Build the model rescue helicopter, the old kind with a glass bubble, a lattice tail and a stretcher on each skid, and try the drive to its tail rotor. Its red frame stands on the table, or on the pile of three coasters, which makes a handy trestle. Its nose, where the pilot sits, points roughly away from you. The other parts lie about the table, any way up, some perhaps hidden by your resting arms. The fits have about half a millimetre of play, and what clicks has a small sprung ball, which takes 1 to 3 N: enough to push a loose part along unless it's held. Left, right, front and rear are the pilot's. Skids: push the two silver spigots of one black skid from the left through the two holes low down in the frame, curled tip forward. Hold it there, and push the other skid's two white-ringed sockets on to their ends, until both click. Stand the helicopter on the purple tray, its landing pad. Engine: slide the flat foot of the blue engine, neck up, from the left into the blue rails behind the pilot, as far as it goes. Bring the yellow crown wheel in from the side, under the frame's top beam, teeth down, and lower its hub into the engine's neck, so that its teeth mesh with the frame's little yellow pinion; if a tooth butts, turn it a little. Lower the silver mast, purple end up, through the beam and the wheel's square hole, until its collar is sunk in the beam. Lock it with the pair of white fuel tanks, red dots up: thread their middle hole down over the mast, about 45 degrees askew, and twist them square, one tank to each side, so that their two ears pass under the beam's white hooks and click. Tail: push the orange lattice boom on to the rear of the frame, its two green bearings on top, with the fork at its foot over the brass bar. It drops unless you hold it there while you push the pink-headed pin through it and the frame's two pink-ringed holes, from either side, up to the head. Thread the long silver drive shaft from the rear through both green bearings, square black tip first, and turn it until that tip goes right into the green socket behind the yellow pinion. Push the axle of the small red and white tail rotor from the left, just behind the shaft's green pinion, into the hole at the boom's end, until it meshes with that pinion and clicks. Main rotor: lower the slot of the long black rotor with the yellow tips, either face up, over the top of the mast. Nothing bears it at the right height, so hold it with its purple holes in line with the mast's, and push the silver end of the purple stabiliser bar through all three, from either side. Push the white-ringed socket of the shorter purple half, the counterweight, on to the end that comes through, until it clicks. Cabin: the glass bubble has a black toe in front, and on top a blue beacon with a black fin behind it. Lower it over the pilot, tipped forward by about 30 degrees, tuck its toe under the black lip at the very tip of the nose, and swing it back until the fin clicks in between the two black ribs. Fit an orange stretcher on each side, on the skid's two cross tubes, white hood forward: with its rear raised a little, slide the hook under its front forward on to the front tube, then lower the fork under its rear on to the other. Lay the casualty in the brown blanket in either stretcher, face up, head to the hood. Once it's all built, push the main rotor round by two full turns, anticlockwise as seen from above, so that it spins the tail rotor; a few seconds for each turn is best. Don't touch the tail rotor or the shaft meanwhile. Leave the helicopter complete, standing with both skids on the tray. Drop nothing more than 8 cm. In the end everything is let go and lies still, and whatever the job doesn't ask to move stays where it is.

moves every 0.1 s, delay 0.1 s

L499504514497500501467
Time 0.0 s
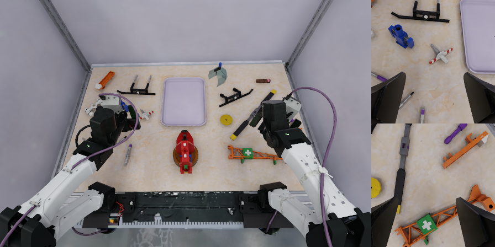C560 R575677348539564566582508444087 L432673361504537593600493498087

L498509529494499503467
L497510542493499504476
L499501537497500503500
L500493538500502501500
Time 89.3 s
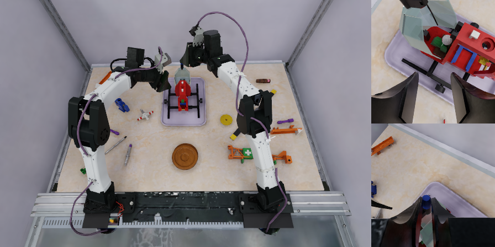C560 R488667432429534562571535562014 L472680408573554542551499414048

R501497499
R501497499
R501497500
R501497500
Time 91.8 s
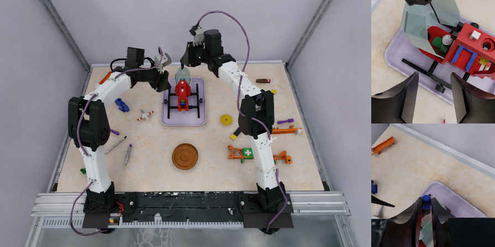C560 R488665430429533562571533562014 L472680408573554542551499414048

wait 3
R499500500
R498500499501499499490
R498500499
R498500499
R498500499
R498500499
R497500499
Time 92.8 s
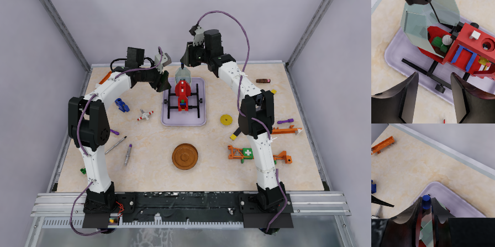C560 R488665431429533562571532563014 L472680408573554542551499414048

R497500499
R498500499
R498500499
hold
hold
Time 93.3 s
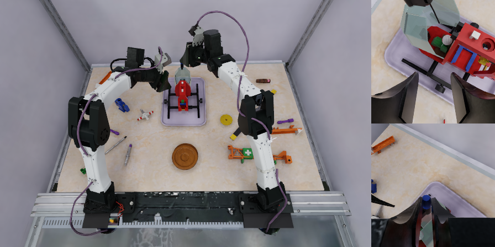C560 R488665430429533562570532563014 L472680408573554542551499414048

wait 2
R502502502
R504504503500501501490
R504506503
R505508504499501502490
R503509503501501502490
R502509502503501501490
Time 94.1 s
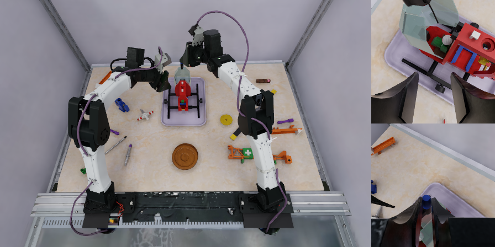C560 R488665431429532562570532564014 L472680408573554542551499414048

R502507501504501501490
R504499500506501501490
R504497498507501501490
R503495498508501500490
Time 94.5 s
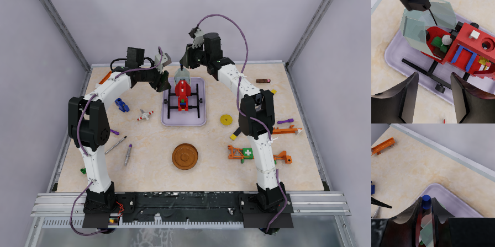C560 R488667430428530563570531564014 L472680408573554542551499414048

R502496499507501500490
R502496501506501499490
R502496501505501499490
R502496502504501499490
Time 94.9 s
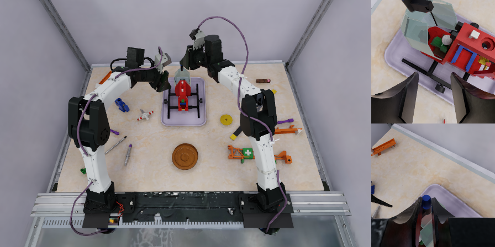C560 R488667430428528564569530565014 L472680408573554542551499414048

R502496502504501499490
R503496502504501499490
R503496502503501500490
R503496503503502500490
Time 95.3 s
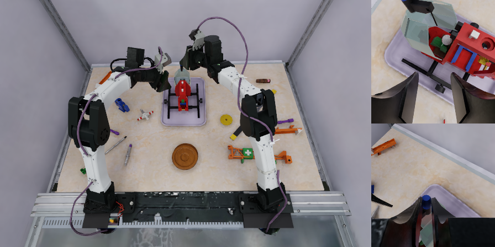C560 R487667429428527564569529566014 L472680408573554542551499414048

R503496503
R503496503
R502497501
R502497500
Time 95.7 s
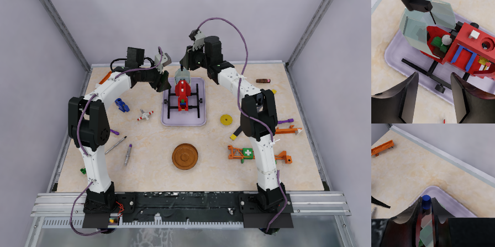C560 R488667430429526565570527566014 L472680408573554542551499414048

R502497500
R502497500
R501497500
R501497500
R500497500
R500497500
R500497500
R500497500
R500498496502500500490
R500498493505500500490
R500498490508500500490
R499499490510499500490
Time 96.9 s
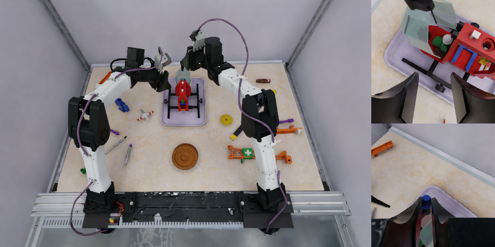C560 R489667429430524567571526566014 L472680408573554542551499414048

R497499490511498500490
R497499490512498500490
R497499490512498500490
R497500491511499500490
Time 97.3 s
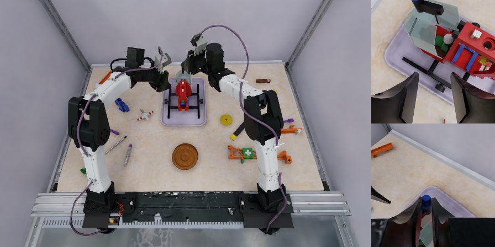C560 R489667426430518569571520567014 L472680408573554542551499414048

R496500493509499500490
R496500494509499500490
R496500493509498499490
R497500493508498499490
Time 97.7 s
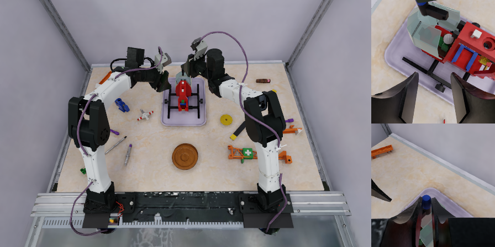C560 R489667423430513570572515568014 L472680408573554542551499414048

R496500495506498499490
R497499498504498499490
R497499499503498500490
R497499499503498500490
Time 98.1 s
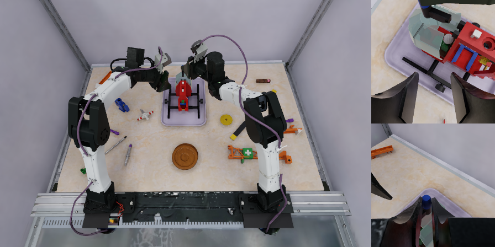C560 R489668422430511571571512569014 L472680408573554542551499414048

R497499499503498500490
R497499499503498500490
R497499499503499499490
R497499499
R498499500
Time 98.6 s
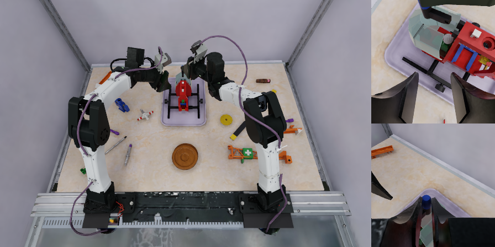C560 R489668422430510570571511569014 L472680408573554542551499414048

hold
hold
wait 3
R500499499502500501490
R501500497504500502490
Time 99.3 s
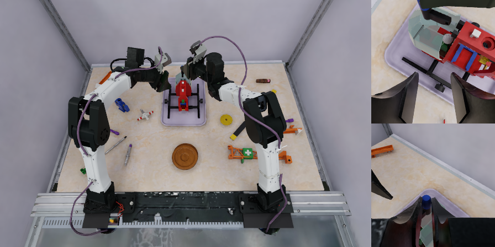C560 R488668422429510570571510570014 L472680408573554542551499414048

R502501495505500502490
R503501494505500502490
R503501493505500502490
R503501493505501501490
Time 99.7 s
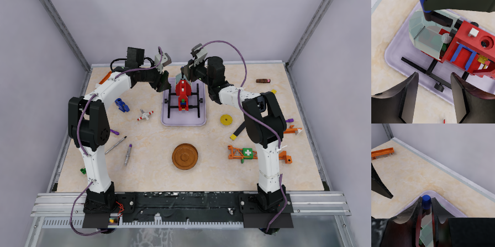C560 R489668421429504570570507571014 L472680408573554542551499414048

R503501493504501501490
R502501494504501500490
R501502495503501500490
R501504495502501500490
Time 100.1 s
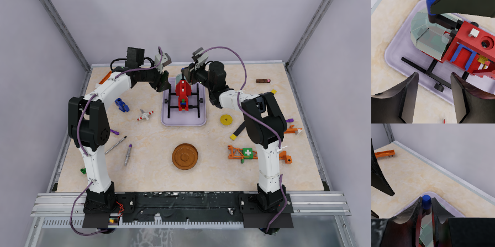C560 R489669419429499570570504571014 L472680408573554542551499414048

R501505496502501500490
R501507496
R501509497501502499490
R501510498
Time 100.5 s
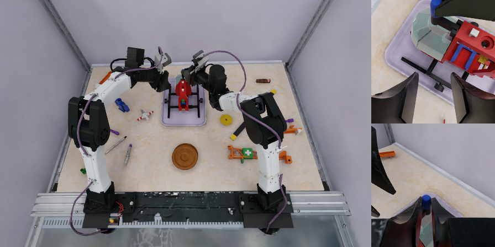C560 R489669417428496570570501572014 L472680408573554542551499414048

R501510499
R501509500
R501510500
R501510500497502499490
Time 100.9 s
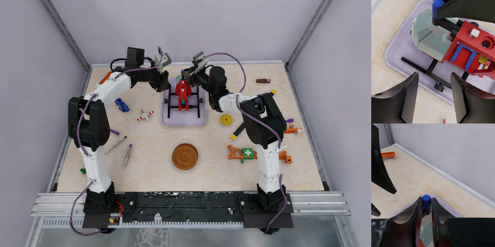C560 R489669417429494570570500571014 L472680408573554542551499414048

R501510500497501499490
R501510501497501499490
R501510501497501499490
R501510501497501499490
R501509501497501499490
R501509500497501499490
R501509500
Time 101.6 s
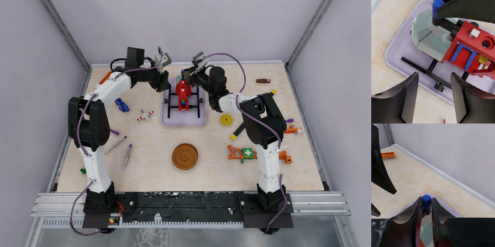C560 R489669417429494570570500571014 L472680408573554542551499414048

R501509500
R501509500
R501508500
R501508500
R501508500
R501508500
R501508500
R500508500
R501508500
R500508500
R500507500
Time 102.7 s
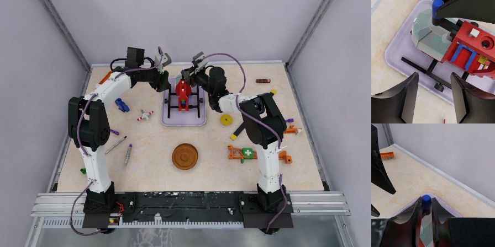C560 R489669417430494571571500570014 L472680408573554542551499414048

R500507499
R500507500
R500507500
R500507499
R500507499
R499507499
R500507499
R499506499
R500506499
R500506499
R500506500
R501503500499500500490
R502500501500500500490
R502499501
hold
R500500500500500500514
R500499500500500500510
R500499500500500500509
R499491501
R499492501
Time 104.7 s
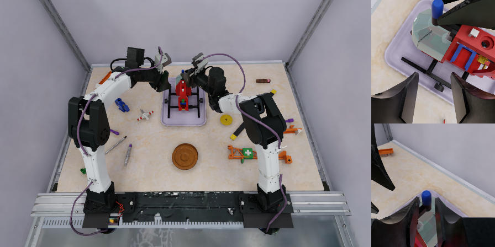C560 R489671417430497571571501570024 L472680408573554542551499414048

R499492501
R499492501
R500492501
R500492501
R500492501
R499492501
R499492501
R499492501
R499493501
R500493501
R499495501
R499496501
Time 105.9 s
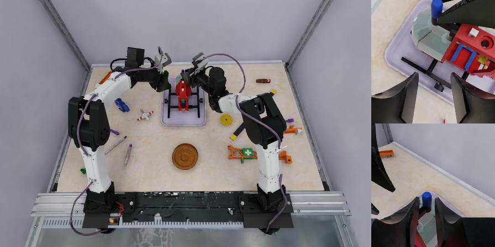C560 R489671417430496571571500570024 L472680408573554542551499414048

R499497501
R500497501
R500497501
R500497501
R499497500
R500498500
R500499500
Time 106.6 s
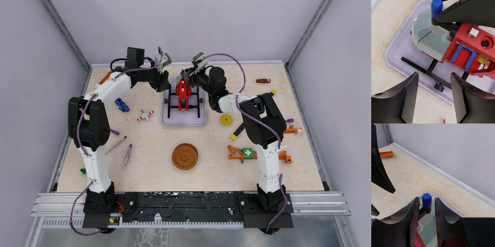C560 R489670417430495571571500570024 L472680408573554542551499414048

hold
R503497497 L494502498496493502500
R505496493 L489503496492487504500
R510493488 L483504495488480505500
R516491483 L479505493486476506500
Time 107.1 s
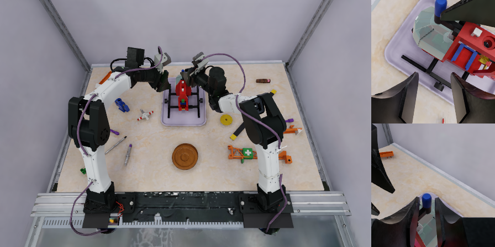C560 R489670417430495571571500570024 L471681408570556544555497416048

R521487478 L478503491486474507500
R524479477 L477500489487473507500
R524476476 L476498488488472507500
R522478475 L475499488489471507500
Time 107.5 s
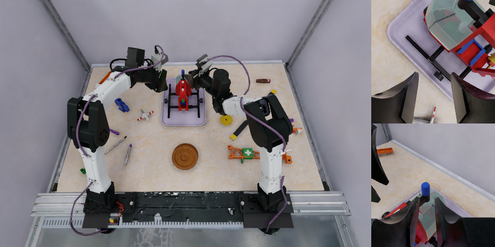C560 R494669413431497572572500569024 L466683407557565550572490431048

R515485480 L474502487489470507500
R509491485 L474504487490470507500
R505496489 L473505487491469508500
R504500490 L472503487492469508500
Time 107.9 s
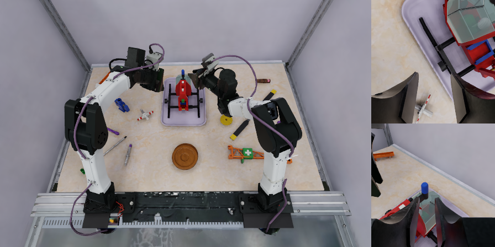C560 R498664409431494572572499569024 L459684405538573556589489455048

R504500490 L471502487493468508500
R504499491 L471501487495468508500
R504497493 L470501487496468508500
R503495496 L470501486497468508500
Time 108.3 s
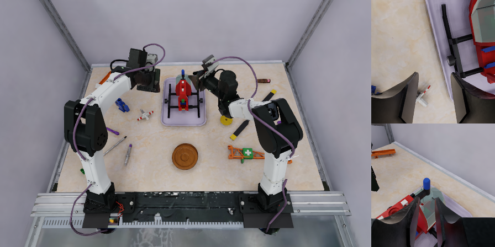C560 R499666408430496572572500570024 L454686403521578559597491477048

R501496498 L470500487499468508500
L469500486500468509500
R499503500 L469499486502468509500
R499503500 L468498486503468509500
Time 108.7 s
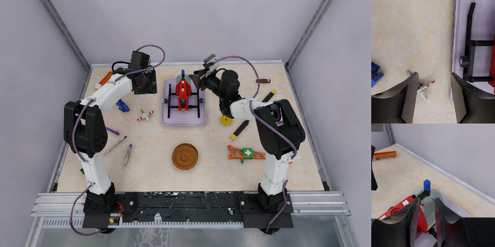C560 R499664407430494571571499570024 L448688401501580559600496504048

R499503500 L467498486505468510500
R499502500 L466497487507468510500
R499503500 L466496487508468511500
R499502500 L466495487509468511500
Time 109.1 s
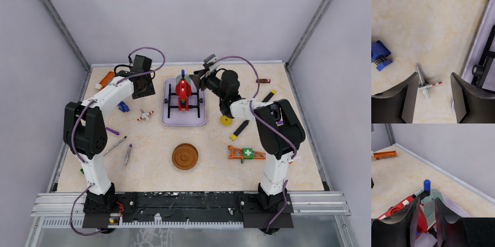C560 R499664407430494571571499570024 L441690398478578558594501533048

R499503500 L466494487511469512500
R500502500 L465495486512470513500
R500502500 L464495485514470513500
R500502500 L465493487516471514500
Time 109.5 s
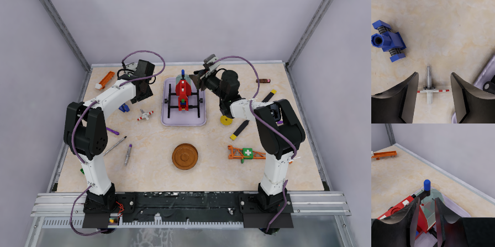C560 R499664407430494571571499570024 L435691396461573556585505553048

R500502500 L464490488518472514500
R500502500 L465488490521472514500
R500502500 L464488490518476513500
R500502500 L464487490515480511500
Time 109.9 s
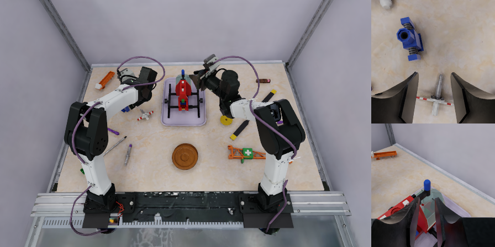C560 R499664407430494571571500570024 L428694393442563552570505571048

R500502500 L466487491512484510500
R500502500 L468486491510487509500
L473489494508490508500
L475492495506492507500
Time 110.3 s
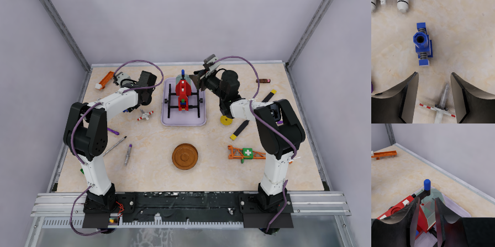C560 R499664407430494571571500570024 L423694391435557550562502579048

L479495496505493507500
L481497496504494507500
L481498496504495507500
L481500495503495507500
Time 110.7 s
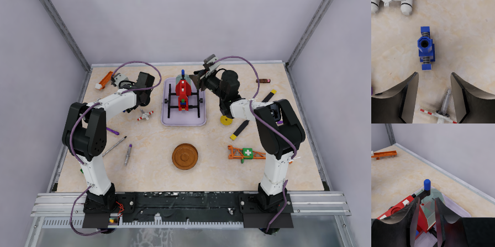C560 R499664407430494571571500570024 L421695392434555550560499580048

L481499495502495507500
L483495495502495507500
L485494495501496508500
L485495494501496508500
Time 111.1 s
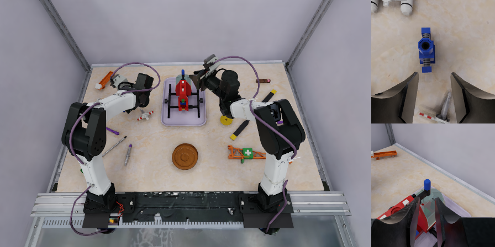C560 R499664407430494571571500570024 L420696392433555550559498581048

L485495494501496508500
L485495493500496508500
L486495494500496507500
L489494496500497506500
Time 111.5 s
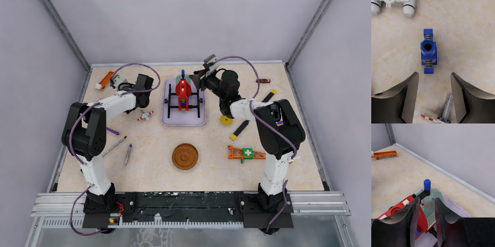C560 R499664407430494571571500570024 L418696391431553550558499582048

L492495496500498504500
L496497497
L498498497
L500498499
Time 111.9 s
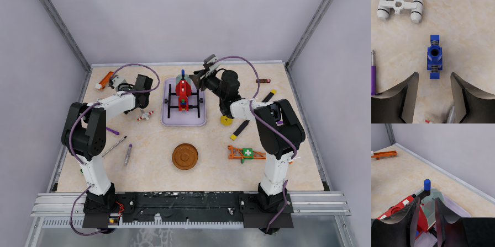C560 R499664407430494571571500570024 L416696391428550548556501583048

L501498499
hold
hold
hold
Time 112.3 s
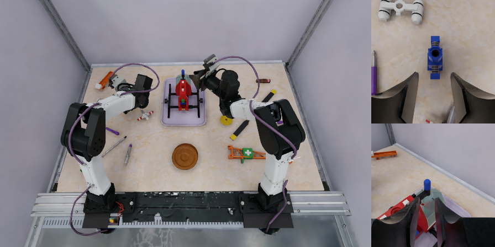C560 R499664407430494571571500570024 L416695391428550548556501583048

hold
hold
hold
hold
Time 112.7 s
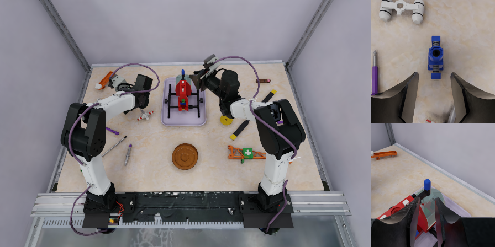C560 R499664407430494571571500570024 L416695390428550548556502583048

L501506502
L501511503
L500513503
L500514503
L499517504
L499520506
L499523506
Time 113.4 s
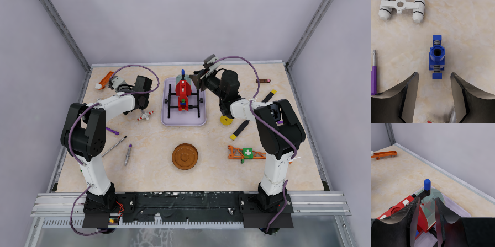C560 R499664407430494571571500570024 L416696390428550548556501583048

L499525506
L499526505
L499526505
L500525505
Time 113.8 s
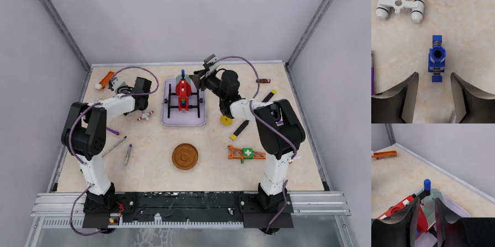C560 R499664407430494571571500570024 L415699391427549548556500583048

L500525505
L501524505
L501522504
L501519503
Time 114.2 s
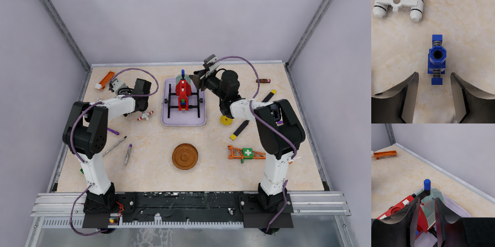C560 R499664407430495571571500570024 L414701391427549549556500583048

L502517503
L502517502
L502517502
L502515502
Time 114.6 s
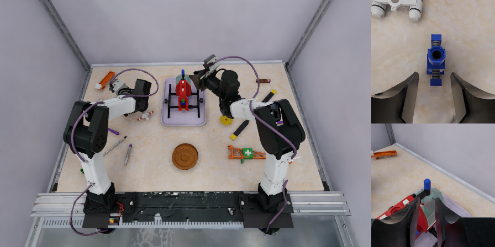C560 R499664407430495571571500570024 L414702392427549549556500583048

L501510501
L501504501
hold
hold
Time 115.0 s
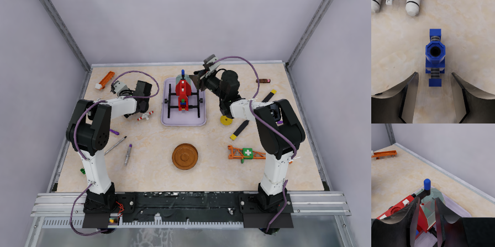C560 R499664407430495571571500570024 L414706392428550548556501583048

hold
hold
L500499499500500500460
L500499499500500500460
